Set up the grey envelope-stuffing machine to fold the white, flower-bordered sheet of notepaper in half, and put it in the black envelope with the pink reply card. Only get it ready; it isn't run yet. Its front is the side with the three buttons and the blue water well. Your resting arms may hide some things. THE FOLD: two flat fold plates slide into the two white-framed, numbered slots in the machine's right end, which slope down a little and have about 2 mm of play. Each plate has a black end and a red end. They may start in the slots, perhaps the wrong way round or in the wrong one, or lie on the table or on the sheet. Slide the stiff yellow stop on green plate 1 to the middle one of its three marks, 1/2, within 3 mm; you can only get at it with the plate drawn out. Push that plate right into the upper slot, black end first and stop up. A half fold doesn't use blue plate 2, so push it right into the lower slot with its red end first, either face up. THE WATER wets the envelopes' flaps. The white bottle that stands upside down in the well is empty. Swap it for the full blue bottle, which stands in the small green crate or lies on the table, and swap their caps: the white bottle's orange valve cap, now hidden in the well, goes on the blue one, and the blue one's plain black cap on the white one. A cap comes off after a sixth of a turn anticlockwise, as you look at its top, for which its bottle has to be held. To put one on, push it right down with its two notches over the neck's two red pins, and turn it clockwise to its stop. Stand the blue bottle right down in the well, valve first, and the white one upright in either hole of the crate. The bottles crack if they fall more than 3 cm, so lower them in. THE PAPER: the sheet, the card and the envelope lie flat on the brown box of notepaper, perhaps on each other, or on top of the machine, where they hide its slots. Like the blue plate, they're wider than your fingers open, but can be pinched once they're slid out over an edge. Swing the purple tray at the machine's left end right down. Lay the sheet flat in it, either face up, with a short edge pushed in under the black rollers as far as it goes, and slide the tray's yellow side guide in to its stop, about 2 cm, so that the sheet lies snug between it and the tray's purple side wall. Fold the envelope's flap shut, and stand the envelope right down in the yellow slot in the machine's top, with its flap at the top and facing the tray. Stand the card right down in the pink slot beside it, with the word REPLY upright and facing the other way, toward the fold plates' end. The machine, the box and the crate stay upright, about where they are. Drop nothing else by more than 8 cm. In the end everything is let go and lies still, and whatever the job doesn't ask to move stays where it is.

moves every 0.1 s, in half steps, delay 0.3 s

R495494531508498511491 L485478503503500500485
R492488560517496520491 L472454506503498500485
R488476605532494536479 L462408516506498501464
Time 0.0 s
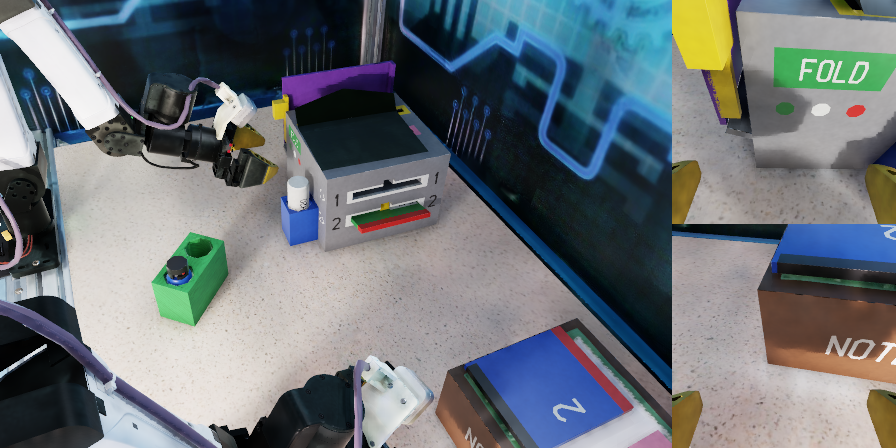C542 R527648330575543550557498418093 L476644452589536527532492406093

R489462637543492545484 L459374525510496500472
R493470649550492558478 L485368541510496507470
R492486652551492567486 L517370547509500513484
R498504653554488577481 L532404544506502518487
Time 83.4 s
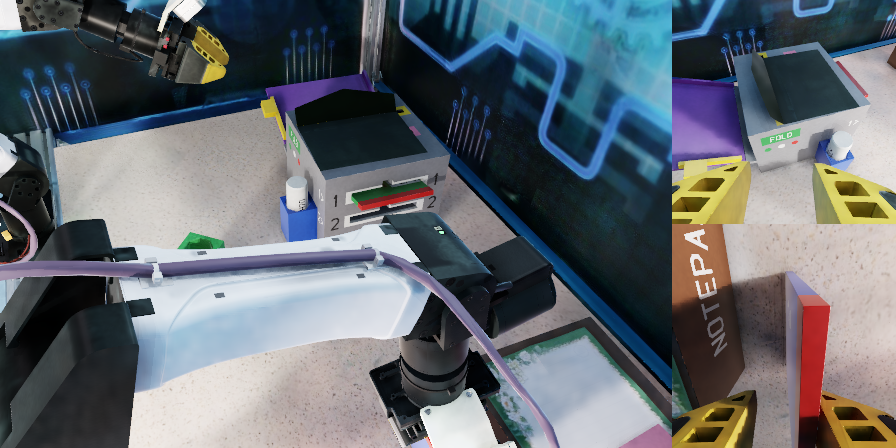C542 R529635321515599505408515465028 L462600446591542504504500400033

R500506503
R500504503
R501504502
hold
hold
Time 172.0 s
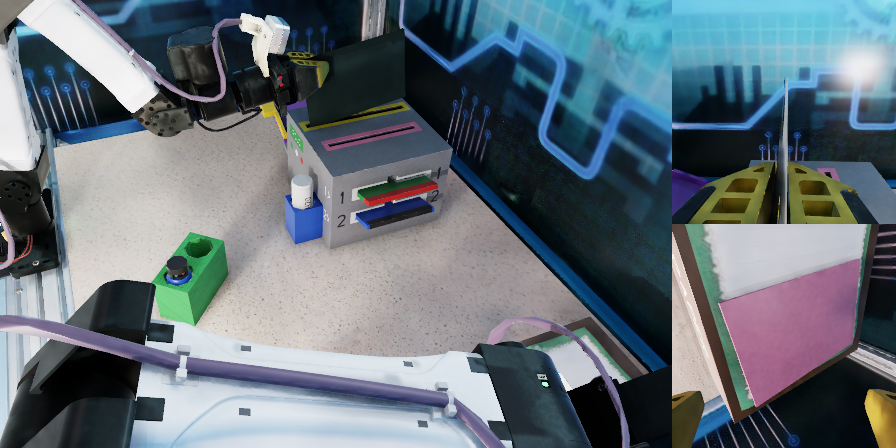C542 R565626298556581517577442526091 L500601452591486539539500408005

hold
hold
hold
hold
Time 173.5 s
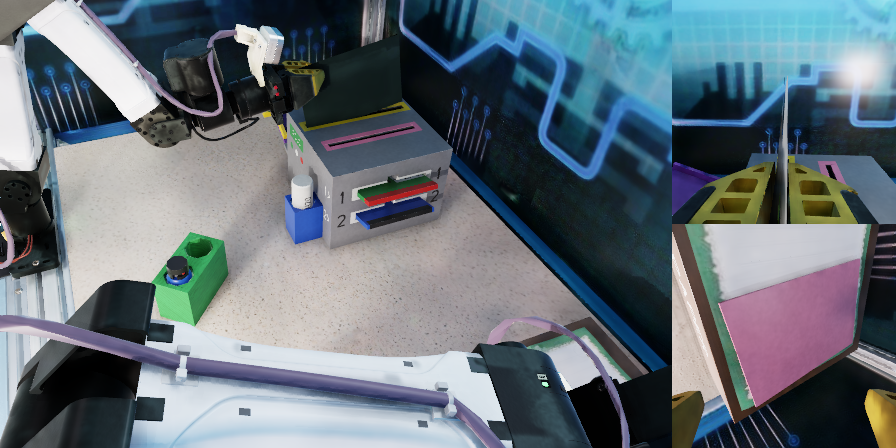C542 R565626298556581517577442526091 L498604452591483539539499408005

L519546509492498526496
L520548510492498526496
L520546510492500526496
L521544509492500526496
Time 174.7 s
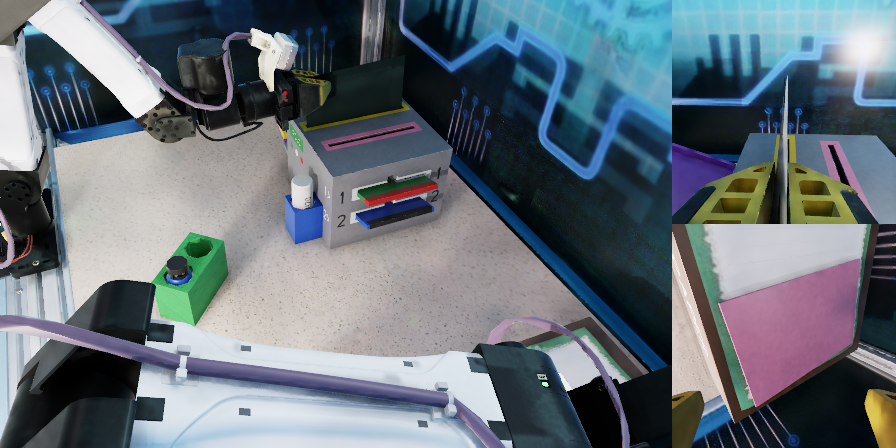C542 R565626298556581517577442526091 L501609453592495540540499408005

L507510500498500507496
L504508499
L502508499
L500508497
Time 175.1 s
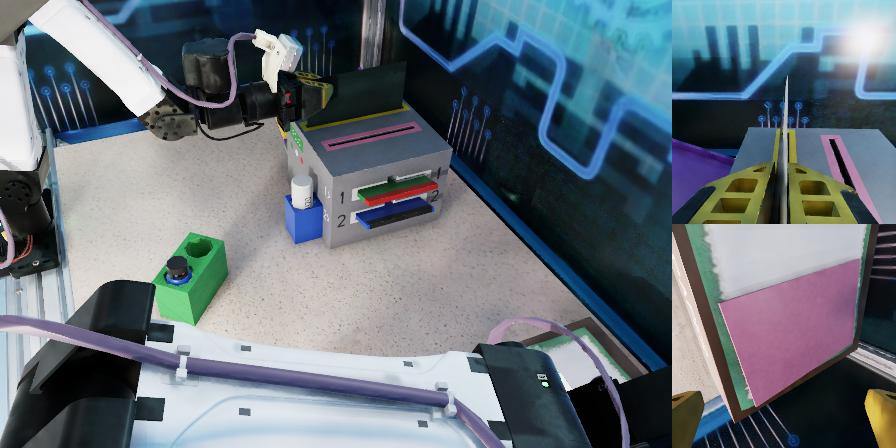C542 R565626298556581517577442526091 L502610453592499540540500408005

L500506500
L500506500
L498506501
L500506500
L498506501
L498506501
L498506501
L500506500
R500524503 L500506500501500502518
R501546504 L498506501501500502518
R499572506 L498504501501500502514
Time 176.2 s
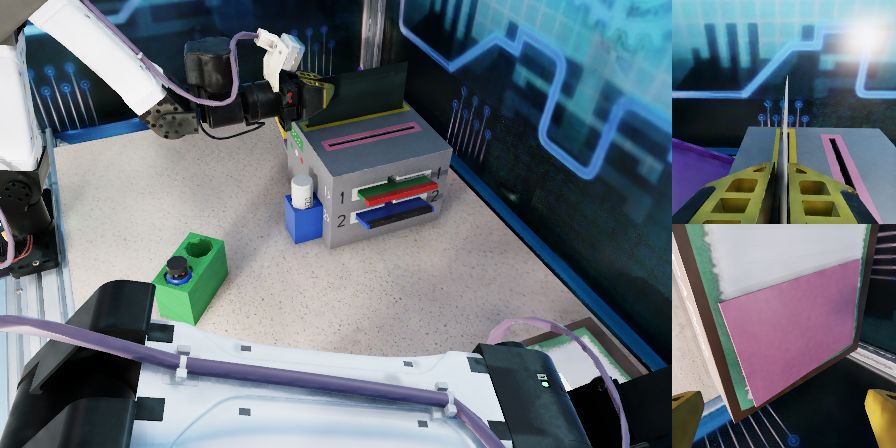C542 R565626298556581517577442526091 L502611453592500540540499408005

R495594506 L497484500
R495596506 L496474498503500490500
R498594507 L496474498503500490500
R498586504 L479470491503500490500
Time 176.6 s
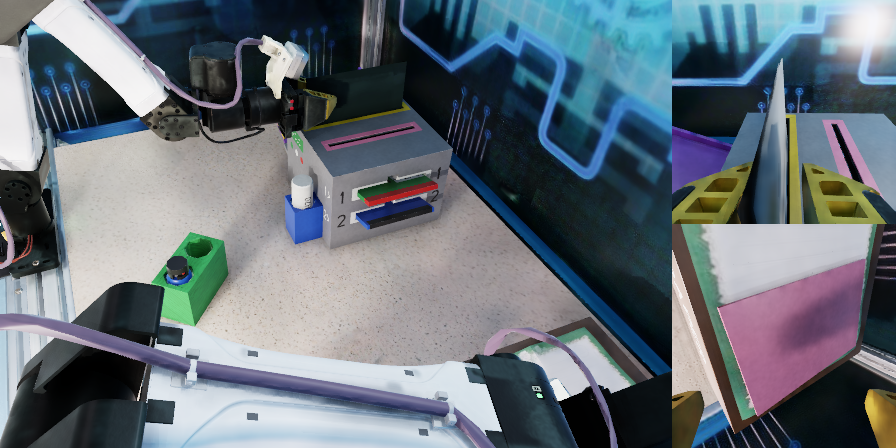C542 R565632299557581517576441526091 L502615454592505540540500408021

R497580502 L459466485503500490500
R494572499 L435460476503500490500
R492568499 L425444468503500488500
R489560498499502506500 L425440466503500488500
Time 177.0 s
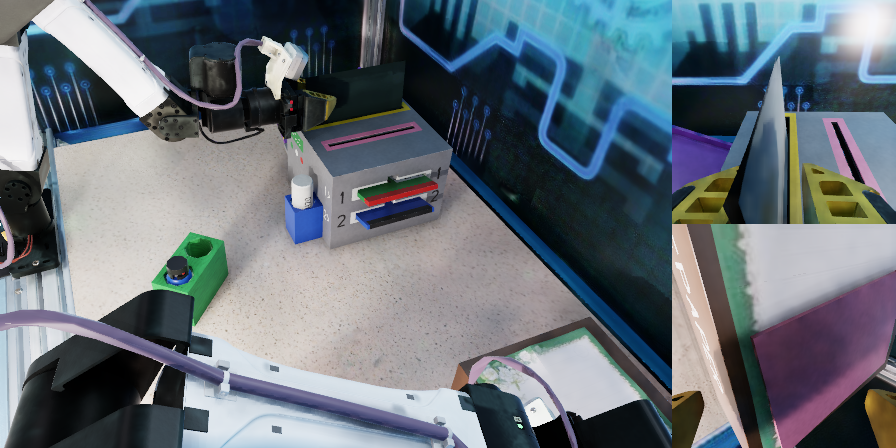C542 R565640300557580518576440526091 L501617453592506540540501408021

R489554498500502507500 L432452471503498490500
R489548498499502508500 L431470486504500505506
R489546498499502508500 L426486500504504519506
R486548498500502510500 L410488506505514534513
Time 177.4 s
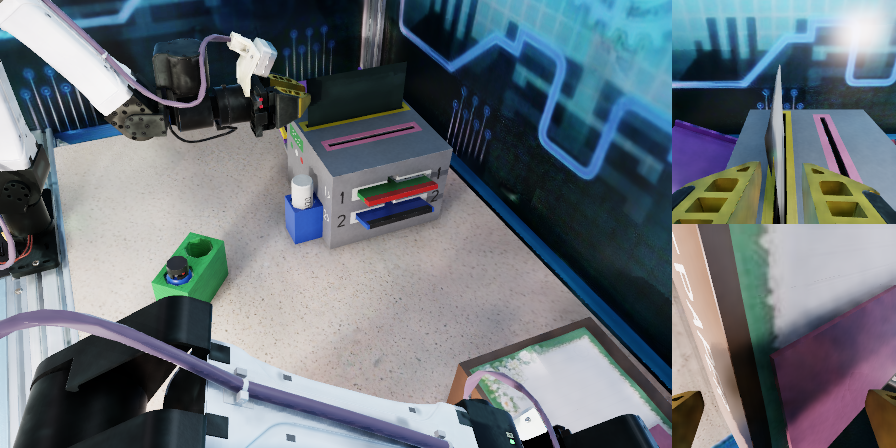C542 R565643300559579518575438526091 L490609447593500537537499407021

R484548499498502511500 L399492504504524546510
R478544494498502511500 L398504496500534557516
R474526492499502506500 L407518481494544566511
R466522488498500507500 L430512469486550565509
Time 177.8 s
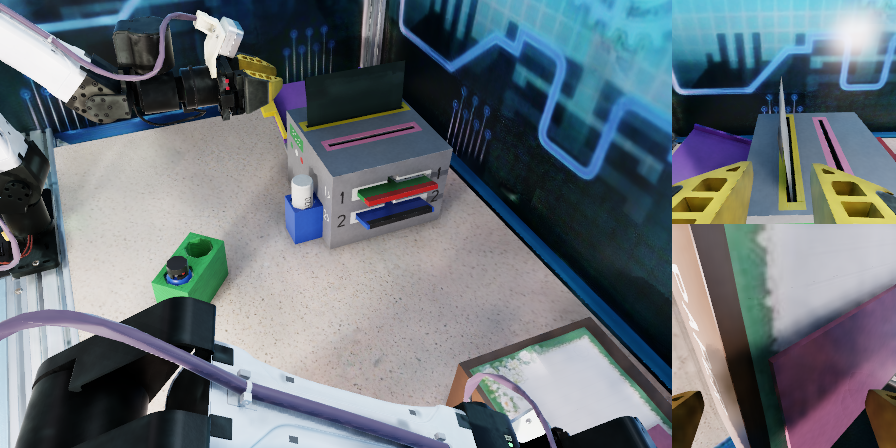C542 R565645300558579518575439525091 L477601449594505534534502406036

R455522486498500511500 L445508459478554561500
R447520482498500514500 L461518454480544544500
R440520479497500517500 L474526455485532531500
R436520480497500517500 L483538463491522521500
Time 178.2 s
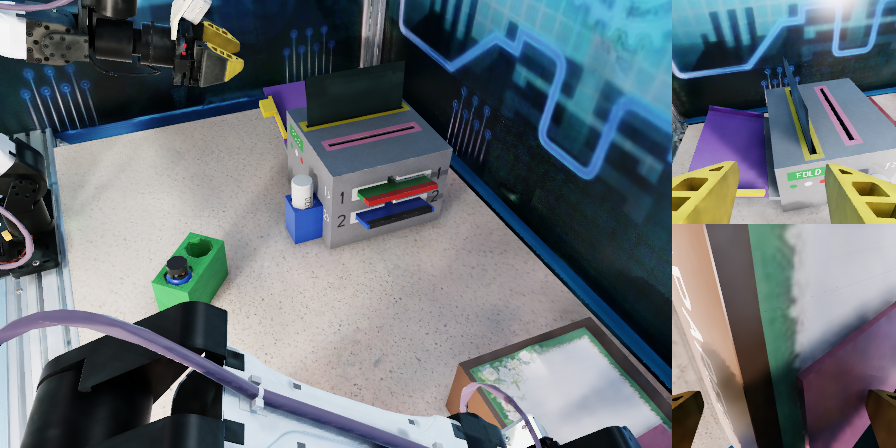C542 R566646300562576518572435525091 L466596451594529519518505402049

R435518478497500517500 L491522477495514514500
R435518476497500517500 L495506486499508506500
R437520474497500517500 L497498492501506504500
R437518474497498517500 L498492497
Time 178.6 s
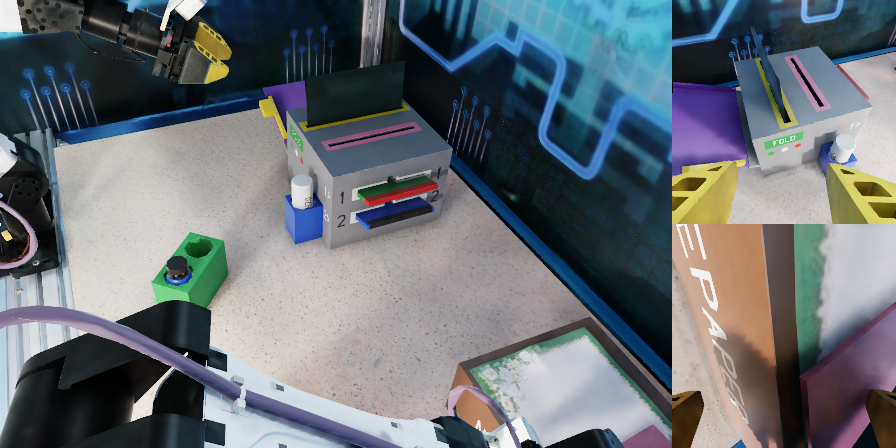C542 R562646299562576518572435525092 L463600446591541506506500400049

R438518476497498517500 L499490498
R445518479497498517500 L500492500
R451518484497498517500
R458518486497498517500 L500496503
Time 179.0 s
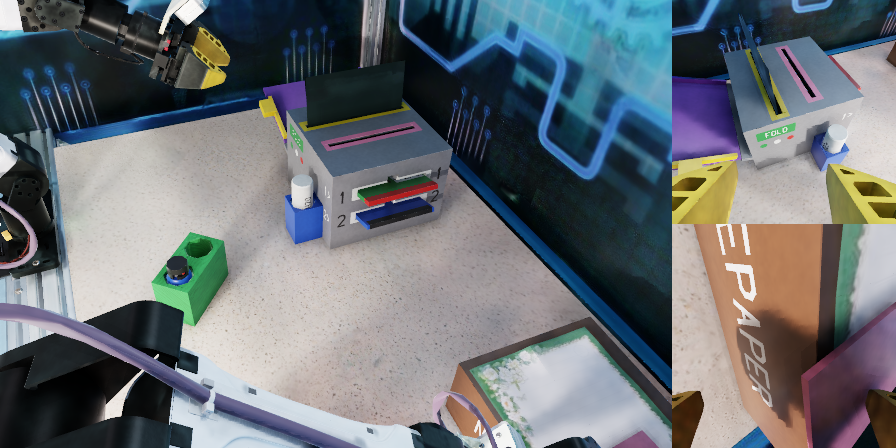C542 R558646297562576518572435524092 L462600445590543503503500400049

R459518488497498517500 L500496503
R459518488497498517500 L501496502
R459518488497498517500
R460518490497498517500
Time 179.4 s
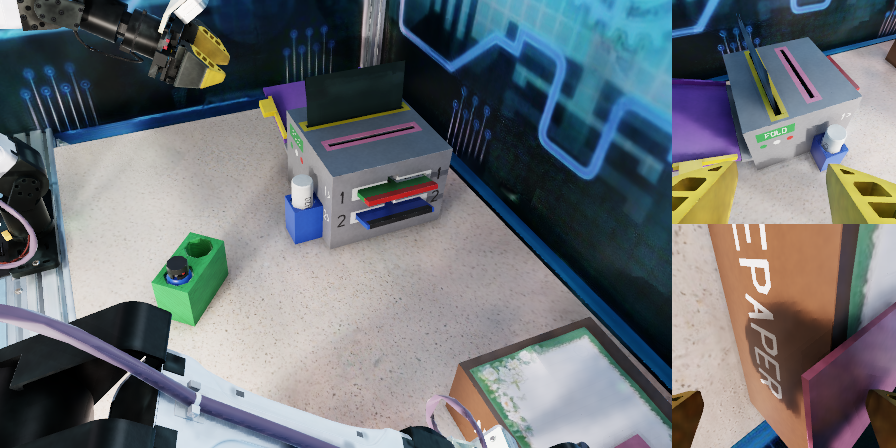C542 R557646297562576517572435524092 L462600445590543503503500400049

R465518493499498516500
R472518496499498516500
R477518499499498513500
R480518500500498510500
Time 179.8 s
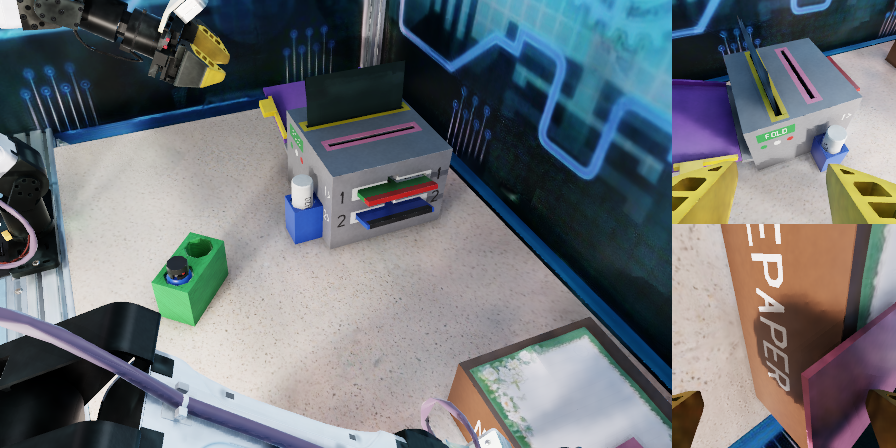C542 R555646296561577517573437525092 L462600445590543503503500400049

R483518500500500510500
R486518501500500510500
R487518499499500508500
R488518501499500508500
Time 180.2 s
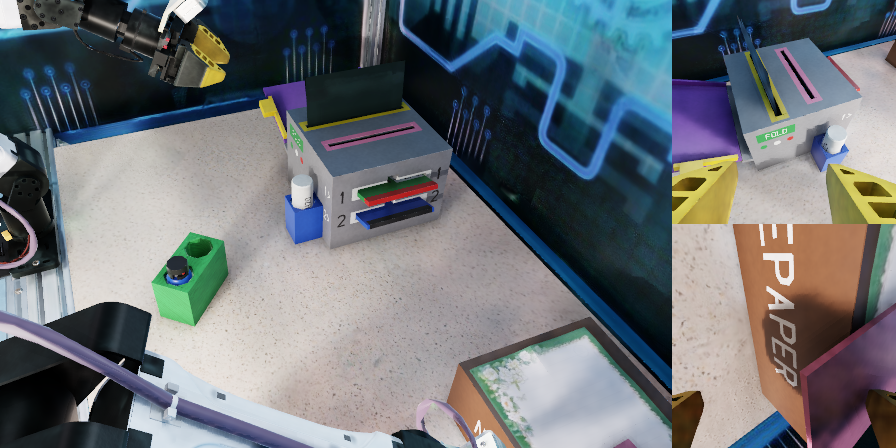C542 R554646295560578517574438525092 L462600445590543503503500400049

R488516501499500508500
R488518501499500508500
R488516501499500508500
R488516501499500508500
R488516501499500508500
R489516498499500508500
R489516498499500508500
R487516499499500508500
R488516501500500507500
R490510500500500507500
R490504500499500508500
R491498502499500508500
R493492500500500507500
R496478501
R500466500
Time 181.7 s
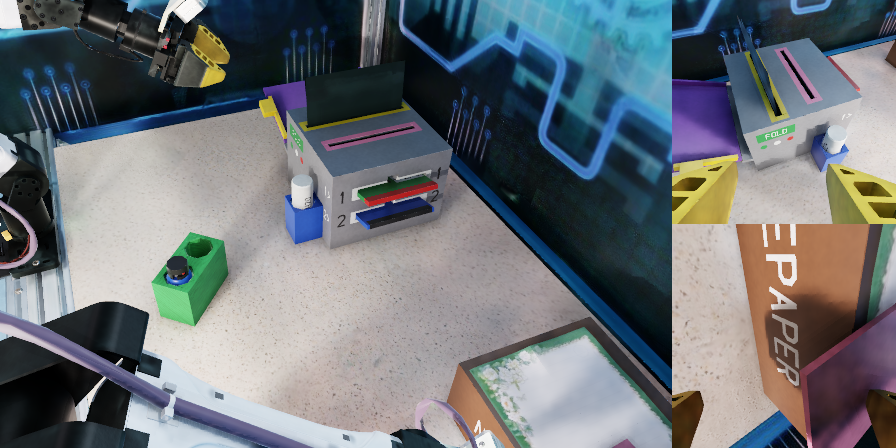C542 R553646295559579517575439525092 L462600445590543503503500400049

R503444500
R508424501
R516406501500500490500
R531384502501500482500
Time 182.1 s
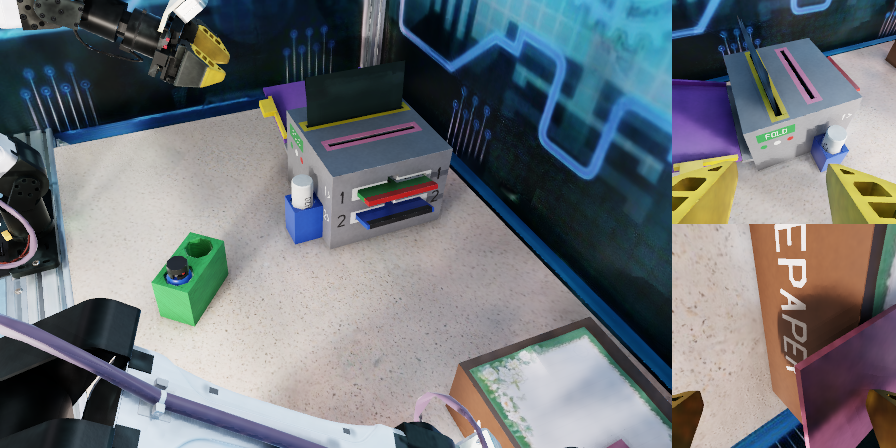C542 R551645295553583517579444525092 L462600445590543503503500400049

R555378504502500466500
R572380507502500456500
R574394506504500455500
R576400506503500453500
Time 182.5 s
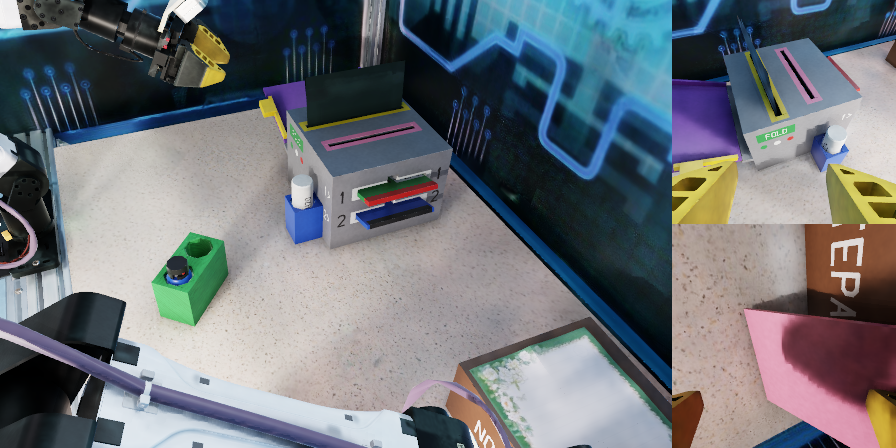C542 R543644294539591516587458526092 L462600445590543503503500400049

R554390513506506436486
R530382520508512420486
R507394527511526390475
R509410536516536369482
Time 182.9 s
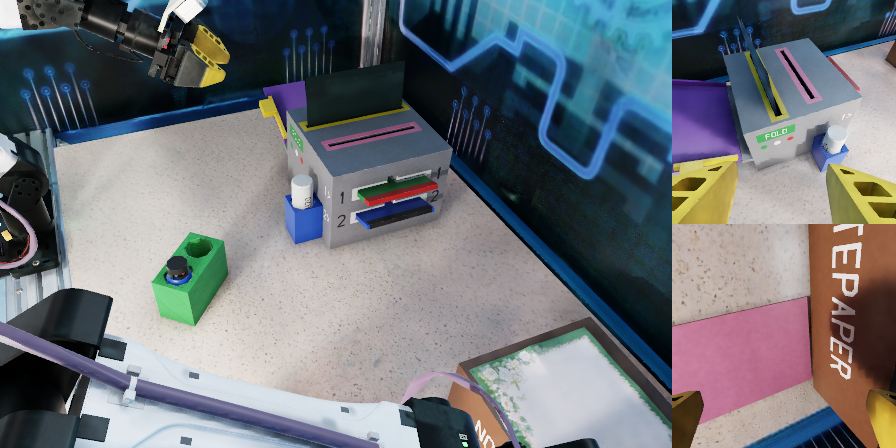C542 R542643294539591516587458526086 L462600445590543503503500400049

R544418530517538368484
R575406522522542365493
R577394518524544361490
R567388520526544357493
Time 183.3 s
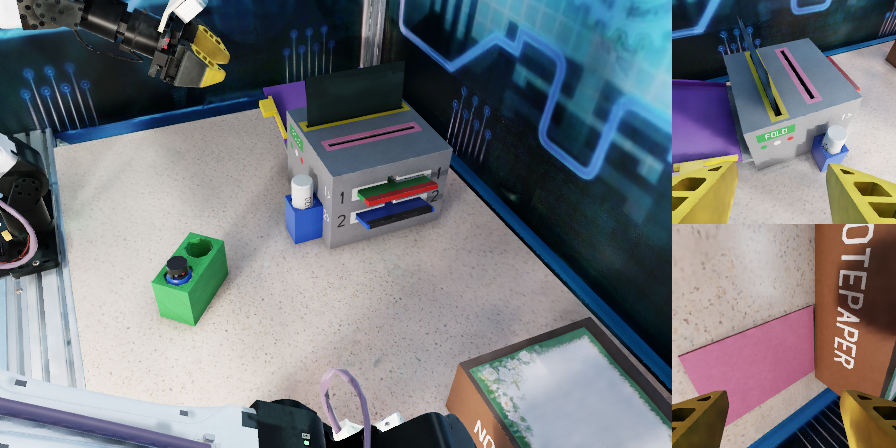C542 R529645298561578513575438522059 L462600445590543503503500400049

R570396521528542358492
R570412518530540362495
R569428514529536377500
R569434509529532387500
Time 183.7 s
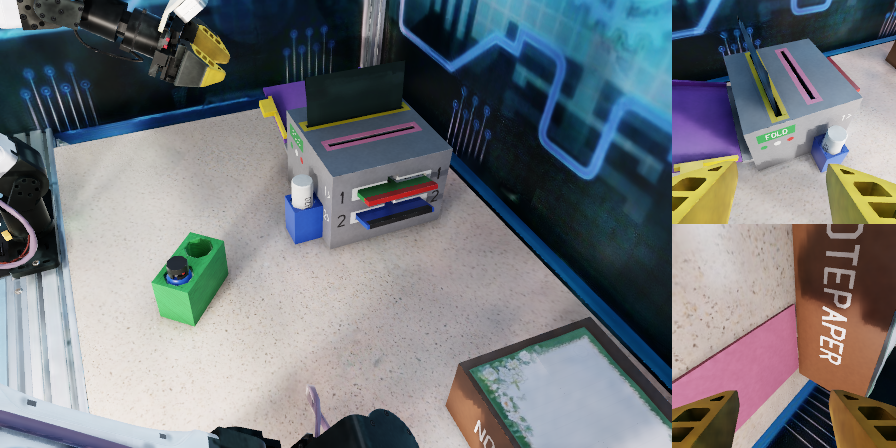C542 R533647300579560508559421517047 L462600445590543503503500400049

R559420506530528396500
R549408506529524404500
R541398505529522412500
R534390502528518420500
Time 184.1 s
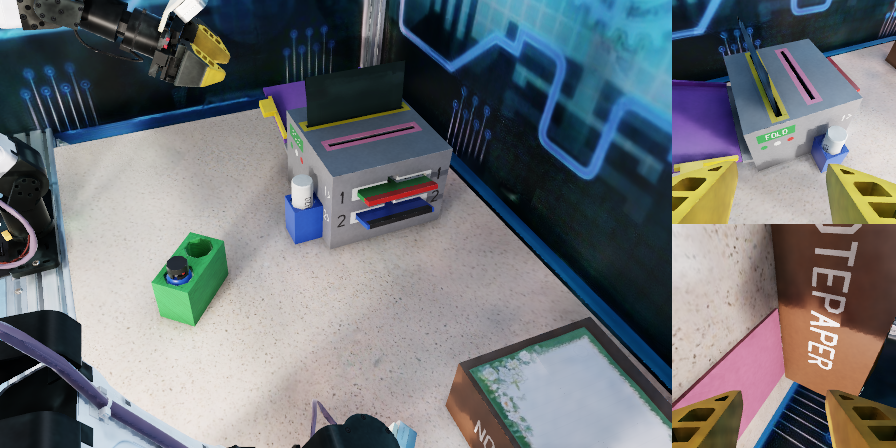C542 R538652301588548503547413515045 L462600445590542503503500400049

R531382502527516428500
R527380500526512437500
R526384501524510445500
R521396502523508451500
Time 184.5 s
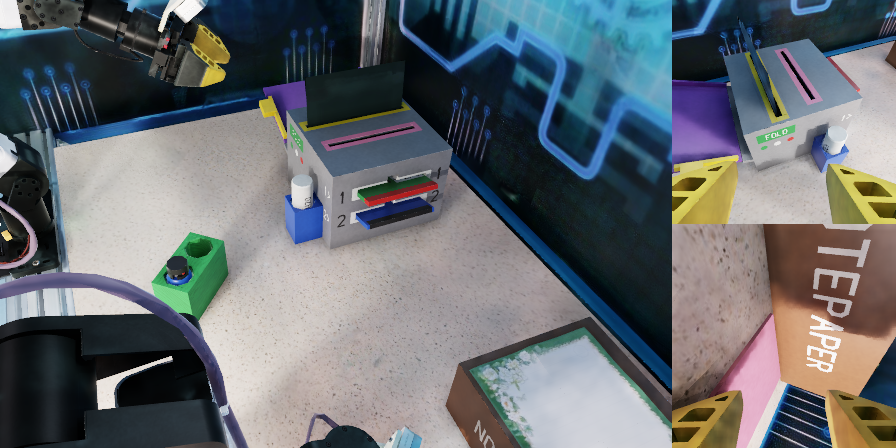C542 R540654301594534500534407511045 L462600445590542503503500400049

R518406501520508456500
R518410501521508457500
R517416503518506460500
R515422504517504463500
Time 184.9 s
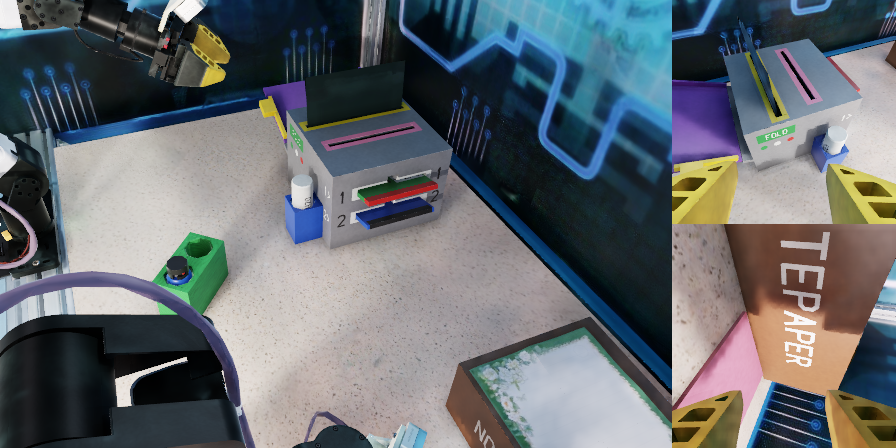C542 R541650301596528499528404509045 L462600445590542503503500400049

R512426503514502465500
R512430503512500469500
R511438505510500473500
R508450504509500479500
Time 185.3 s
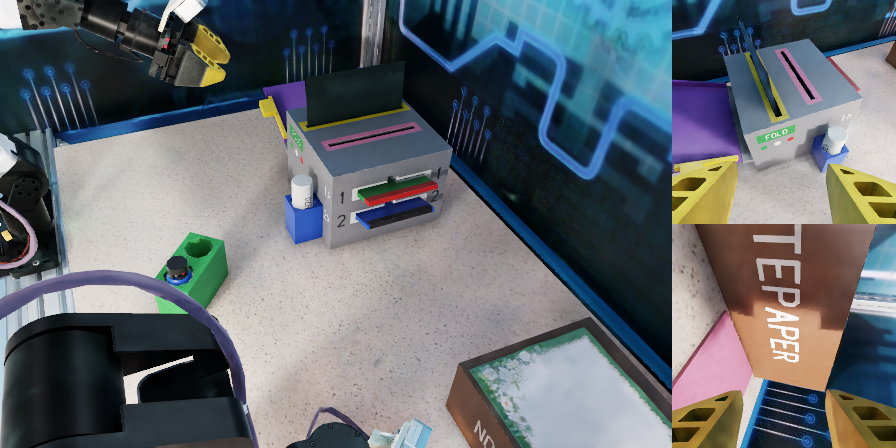C542 R542647301597522497522403505045 L462600445590542503503500400049

R507458502507500482500
R505466504505500486500
R504474502503500490500
R504482502502498493500
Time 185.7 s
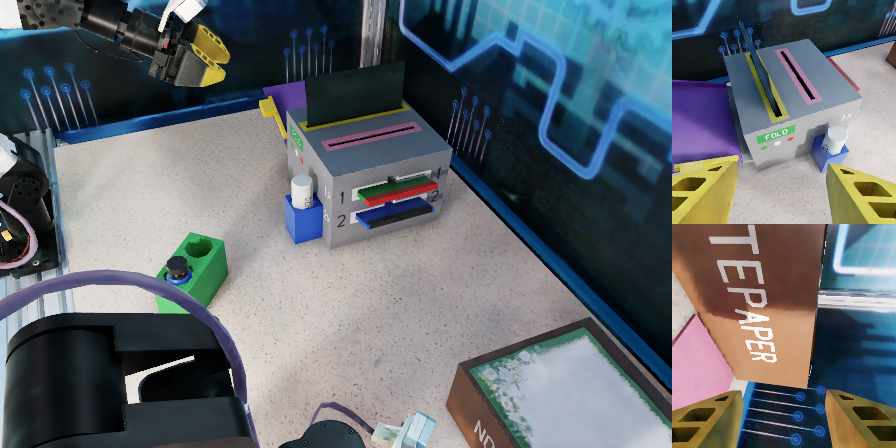C542 R543643301599515497515401502045 L462600445590542503503500400049

R503488500
R503492500
R501494502
R503496500
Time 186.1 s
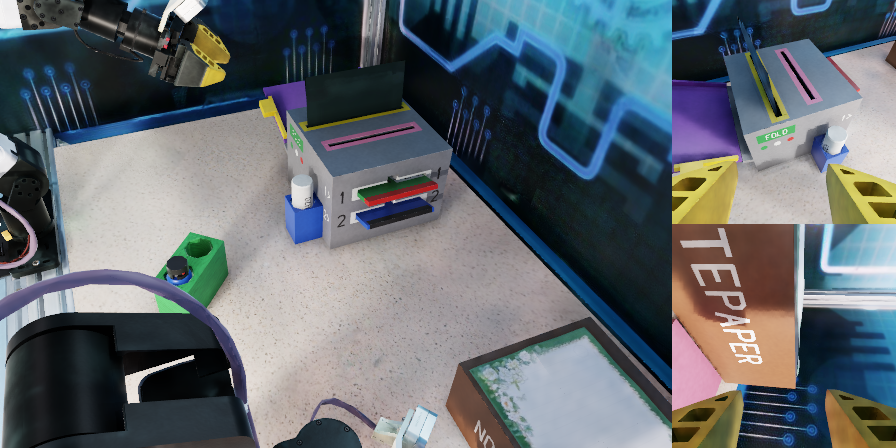C542 R543640301599512497512401500045 L462600445590542503503500400049

hold
hold
hold
hold
R501498502
R501498502
R500498503
R501498502
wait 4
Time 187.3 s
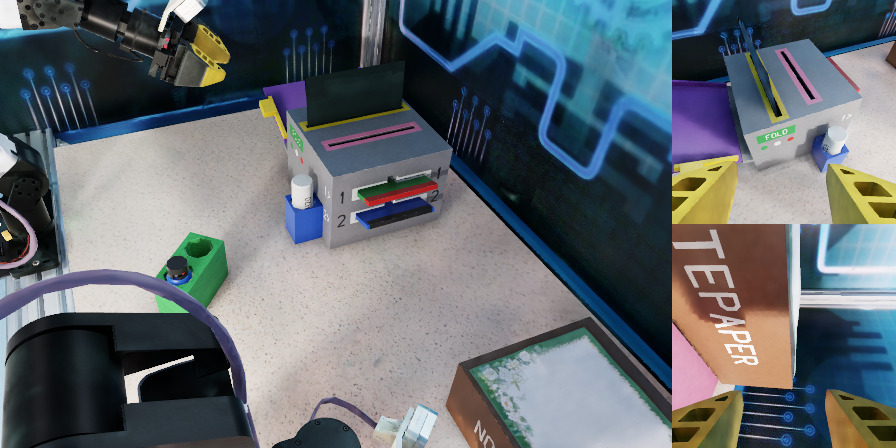C542 R543640301599511498511401500045 L462600445590542503503500400049

hold
R486500488487502517500
R475500476478504534500
R473514463466504555507
R474550455457502576507
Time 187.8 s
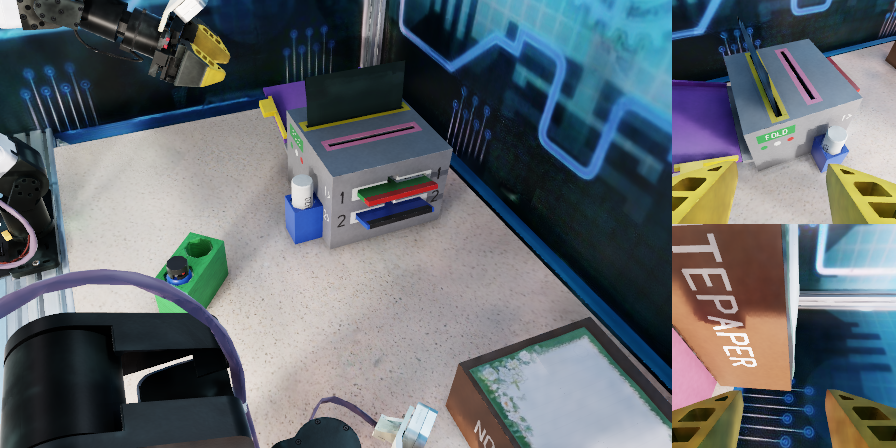C542 R543639302599512498512401501045 L462600445590542503503500400049

R481600447450500601509
R474630445449498619506
R466634440453494626508
R455624439459490630506
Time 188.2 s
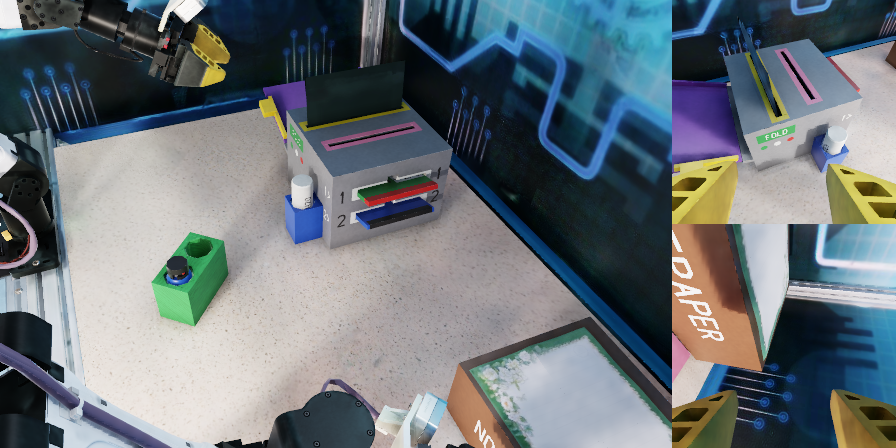C542 R544630296596527493528405512053 L462600445590542503503500400049

R452616434467488631507
R444618434473486636505
R448612432482484637500
R453600435489484637500
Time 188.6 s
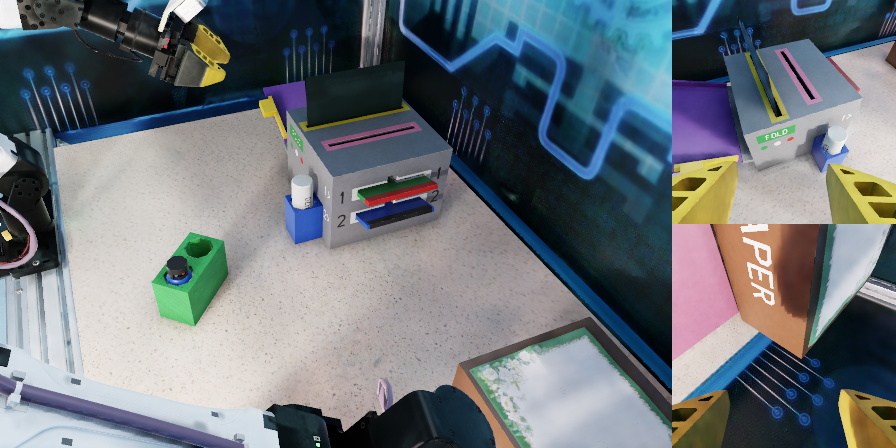C542 R548636286574566484567431526063 L462600445590542503503500400049

R452600451494486614500
R440604469499486593500
R425604488500488572500
R434596498500490554500
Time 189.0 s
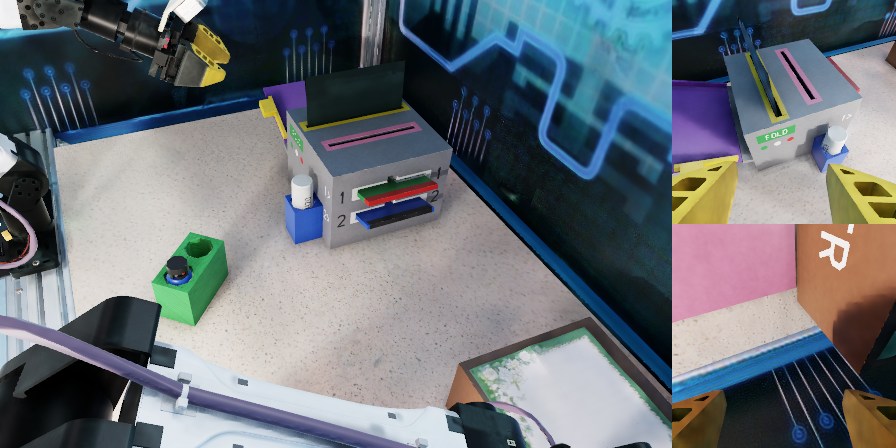C542 R556642274536591480590471531065 L462600445590542503503500400049

R452588503501492539500
R462584503501494532500
R465574503500496527500
R467566502499496526500
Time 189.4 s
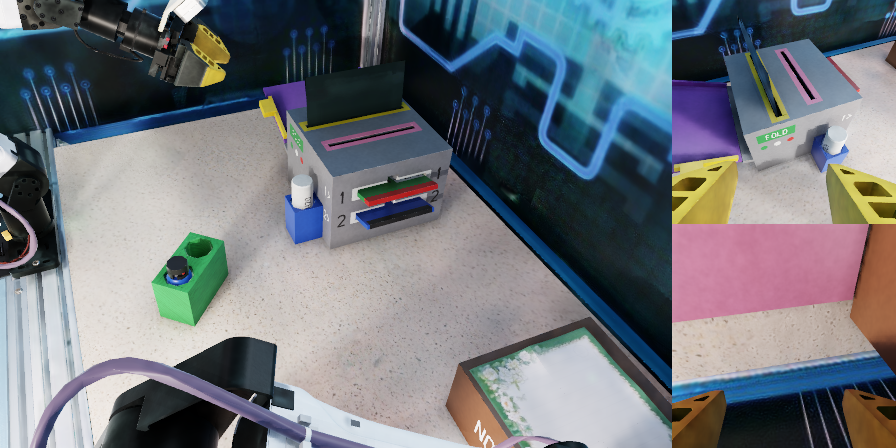C542 R552651272519596481593488534065 L462600445590542503503500400049

R467558502501496524500
R464556502501496524500
R464556502499496526500
R464556502498496524500
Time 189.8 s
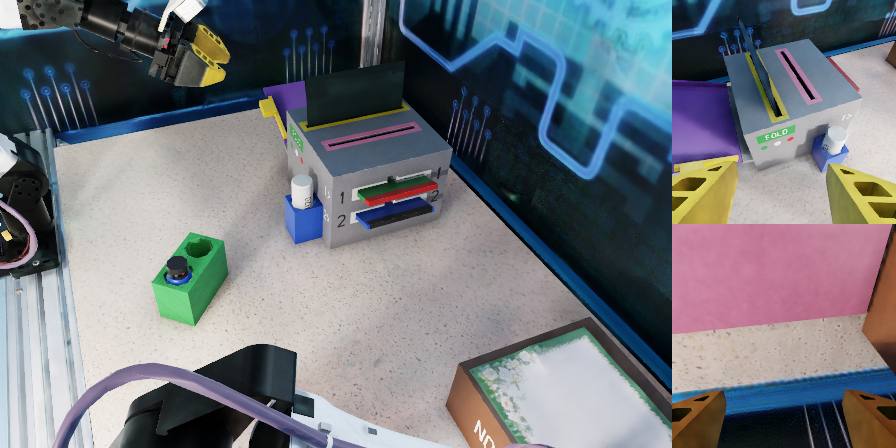C542 R551653272517597481593490534065 L462600445590542503503500400049

R466550500499496523500
R468532501499498518500
R476516501499498513500
R481506501499500508500
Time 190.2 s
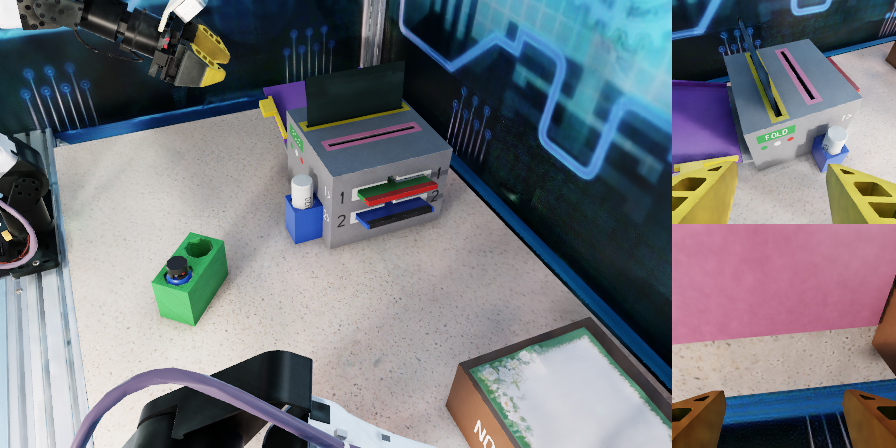C542 R550658272513597482593495535065 L462600445590542503503500400049

R486504498
R492502499
R496500498
hold
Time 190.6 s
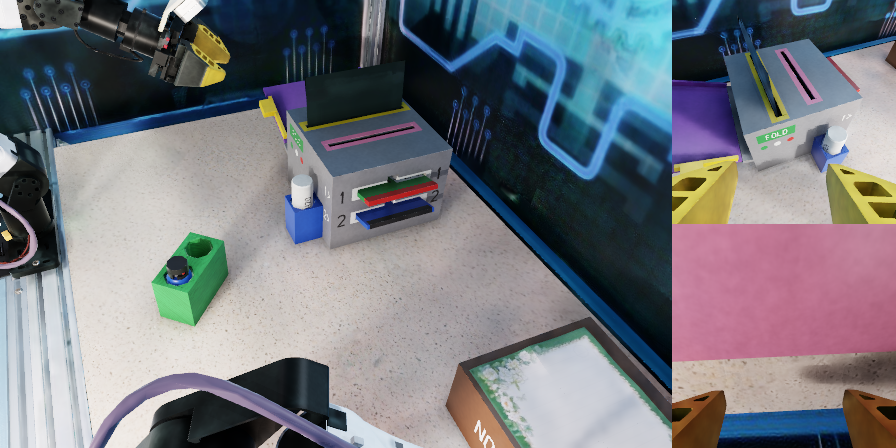C542 R548660272508598482593499536065 L462600445590542503503500400049

hold
hold
R502508499
R502516499
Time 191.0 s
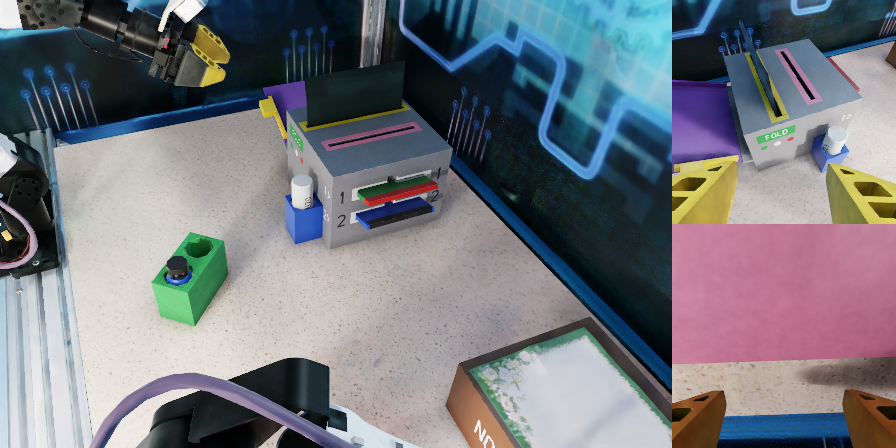C542 R547660272507598482593500536065 L462600445590542503503500400049

R502524499
R506530498
R513520501
R520510500501500492500
R515508511500498490500
R511508522500498490500
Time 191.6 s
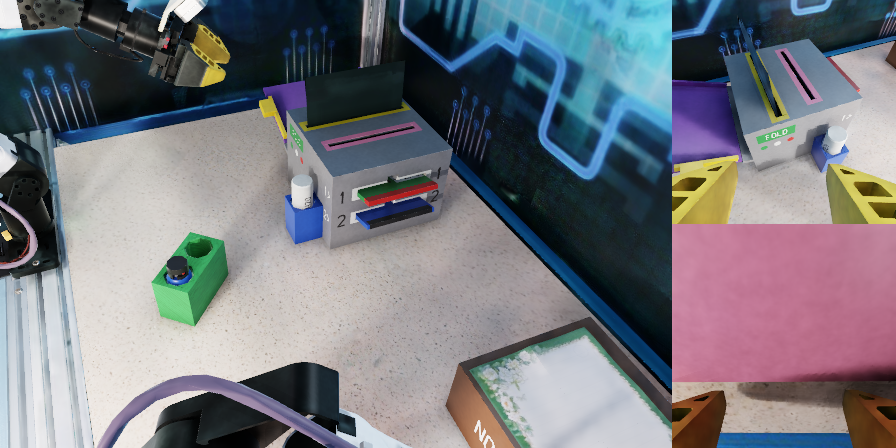C542 R545663272504598482593503536065 L462600445590542503503500400049

R506508532500496490500
R502510543501496492500
R497510557504494495500
R491510566506492495500
R483510575509492498500
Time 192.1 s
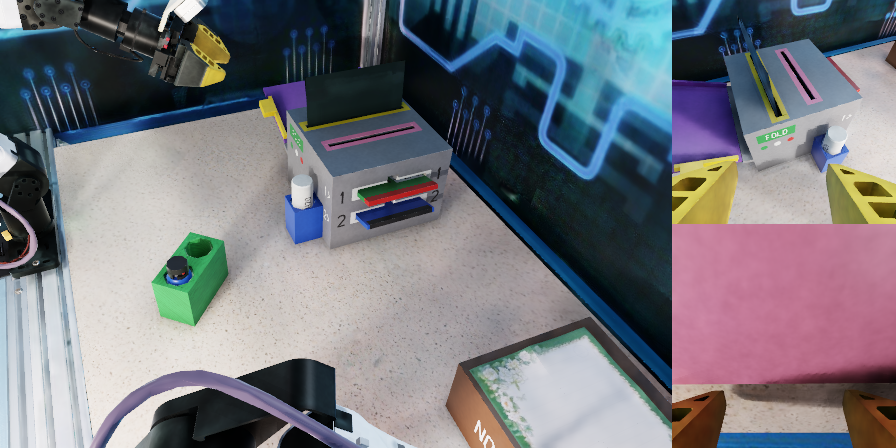C542 R545663273506598479593502536065 L462600445590542503503500400049

R476510579510492500500
R470510584511492502500
R467510586511492502500
R471510568512494503500
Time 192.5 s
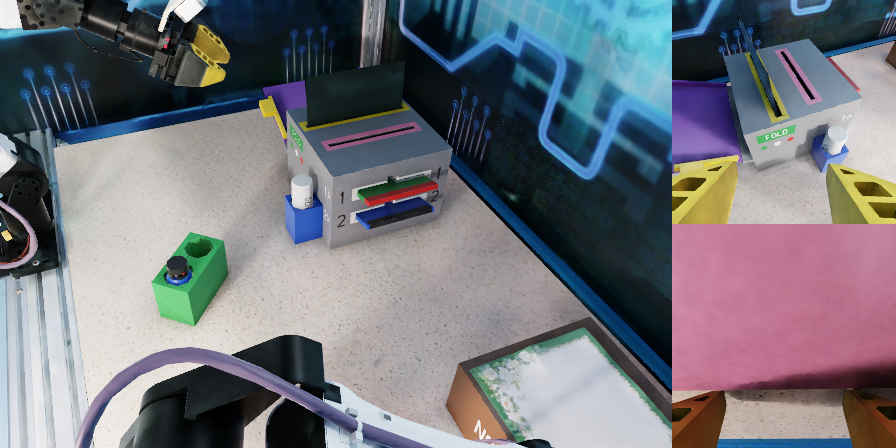C542 R544664279509597476592501539065 L462600445590542503503500400049

R470510564512496503500
R471508558512496503500
R469510560514496505500
R473510555514496505500
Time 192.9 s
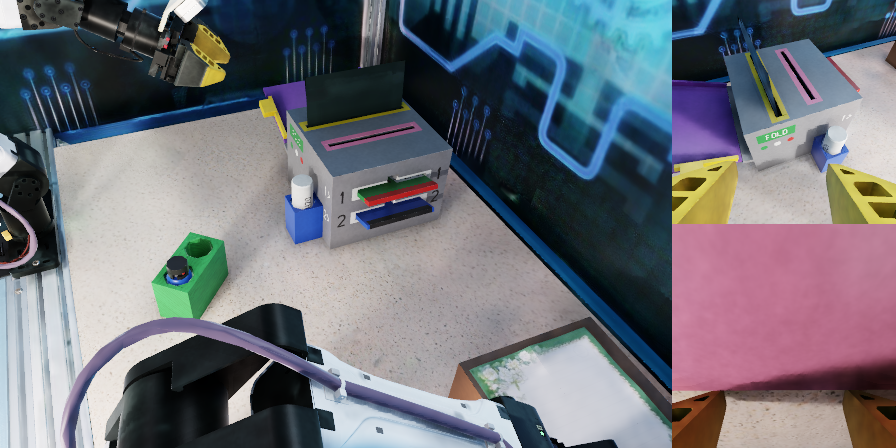C542 R542664287511597476591500542065 L462600445590542503503500400049

R475508551514496505500
R474508549514498505500
R473510552514496505500
R473510552515496507500
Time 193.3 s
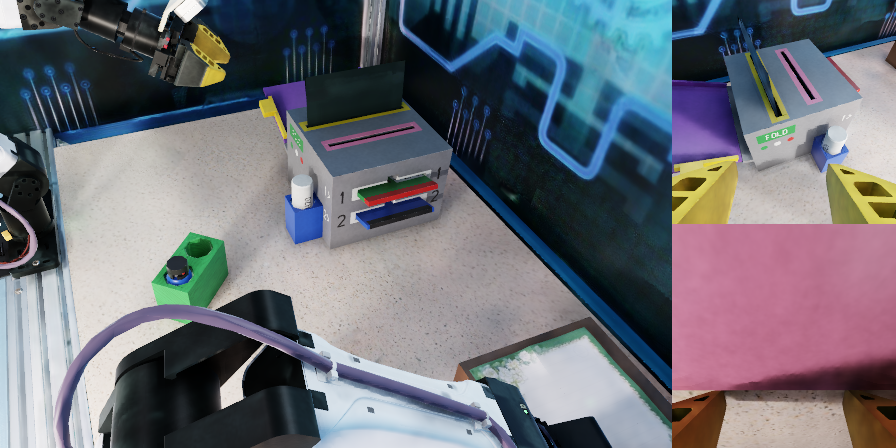C542 R541664291511596476590500543065 L462600445590542503503500400049

R472508550515496507500
R472508550515496507500
R473510545515498507500
R475508541515498507500
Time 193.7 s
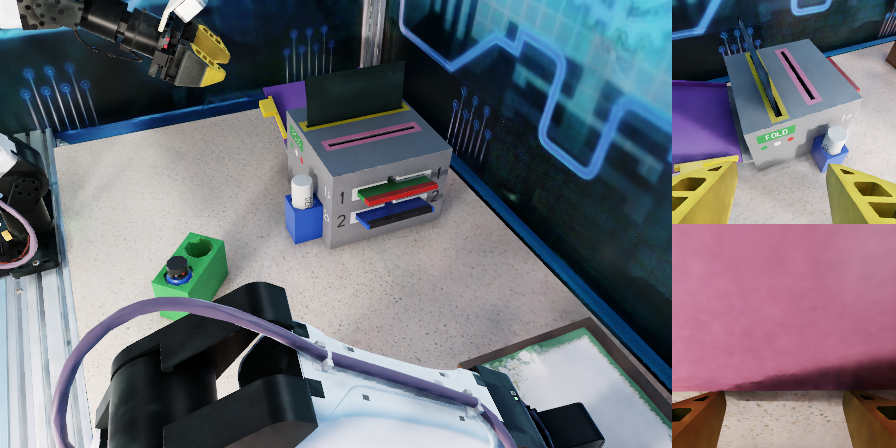C542 R540664293512596476590500544065 L462600445590542503503500400049

R477510537515500507500
R478510534515500507500
R478510534515500507500
R478508534515500507500
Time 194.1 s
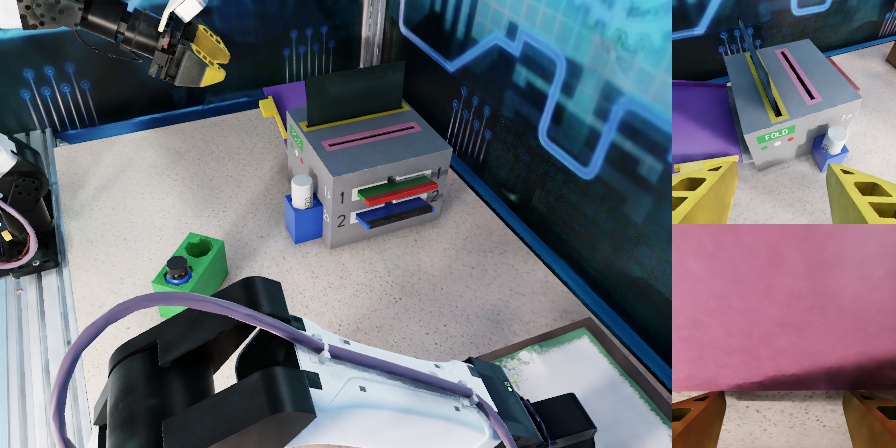C542 R539664295512596476589500545065 L462600445590542503503500400049

R478508534515500507500
R478508534515500507500
R478508534515500507500
R478510534515500507500
R478508534515500507500
R478508534515500507500
R478508534515500507500
R478508534515500507500
R471508551515498507500
R464506569515498507500
R457506584515494507500
R453504591515490507500
R455504590515482507500
R455504590515476507500
R455504588516472508500
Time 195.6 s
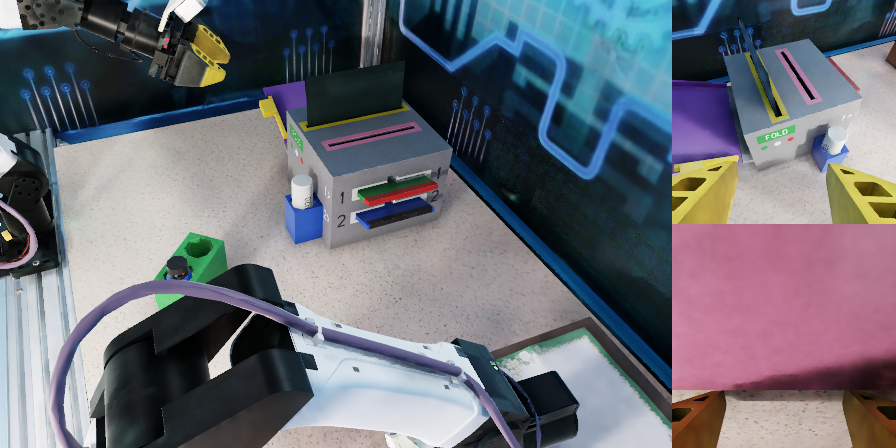C542 R537664302513596476588500548065 L462600445590542503503500400049

R500500500500500500500
R500500500500500500500
R504500492
hold
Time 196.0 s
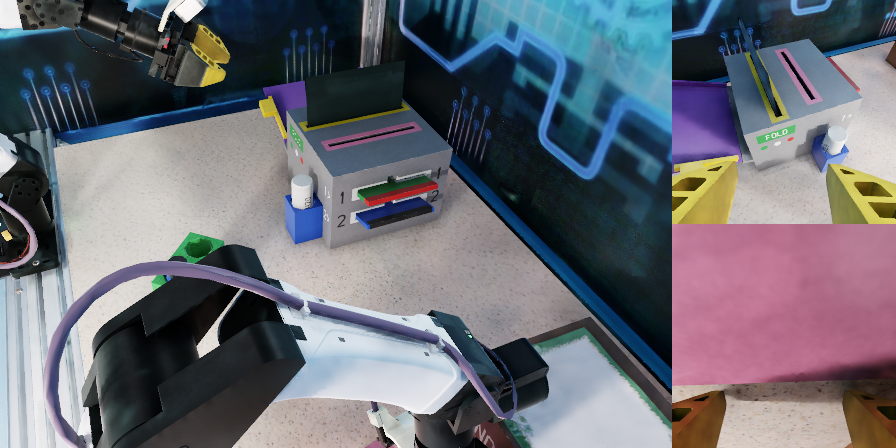C542 R534664309514596477584500554065 L462600445590542503503500400049

hold
hold
hold
R500500500
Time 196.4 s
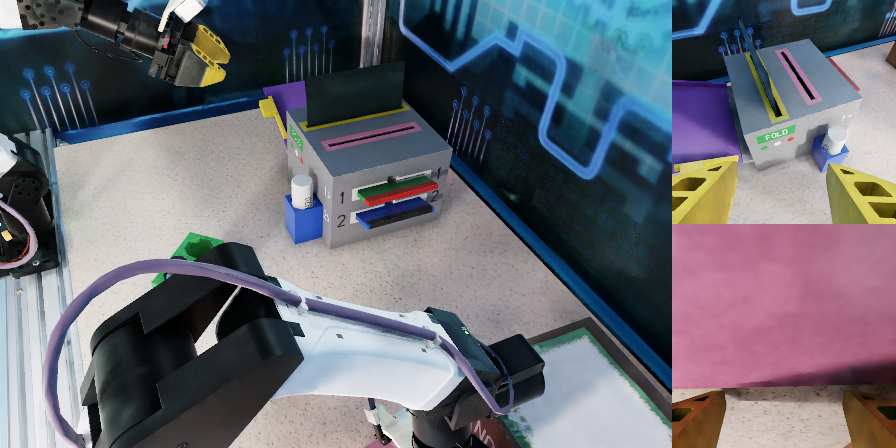C542 R534664308514596476585501553065 L462599445590542503503500400049

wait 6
R493500510
R485498523
R478498534
R471498538
R469498545
R466498545
R466498545501496502500
R466496545501492502500
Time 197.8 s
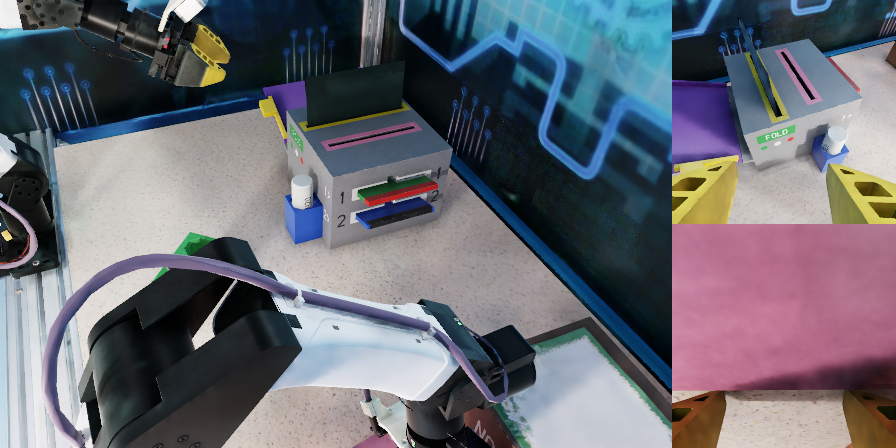C542 R532664312515596476585500553065 L462599445590542503503500400049

R469496545501486502500
R468496548501482502500
R468496548501478502500
R468498551501474502500
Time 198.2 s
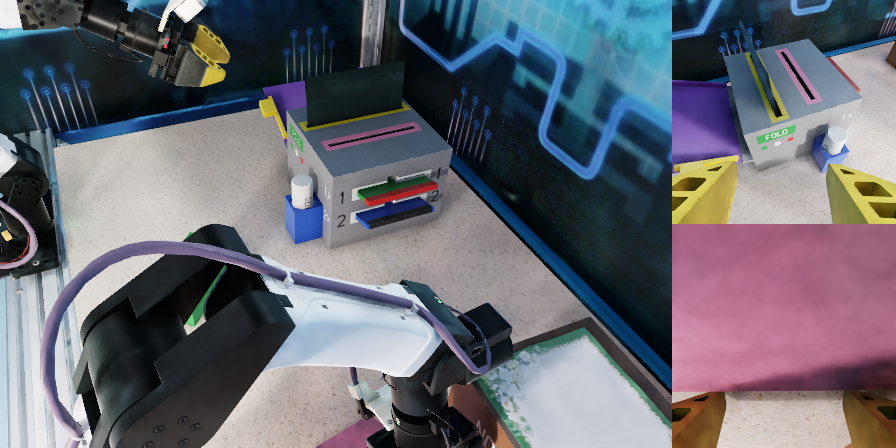C542 R529664317516596476583500555065 L462599445590542503503500400049

R467498549502472503500
R466498552504470502500
R465498553504468502500
R463498554507466502500
